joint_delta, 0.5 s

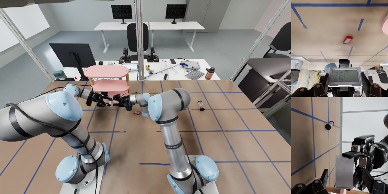R joints 114 -47 101 -207 -27 -115, 473 235 213, -1 98 -21, -1 21 98, 69. L joints -62 -95 -114 -97 41 -45, 472 246 215, 2 -84 -54, 100 1 1, 63. Camera -123 -47 917, 68 0 -73, 0 -100 0

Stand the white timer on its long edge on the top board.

R475460535530522472518 L500499501499501502460
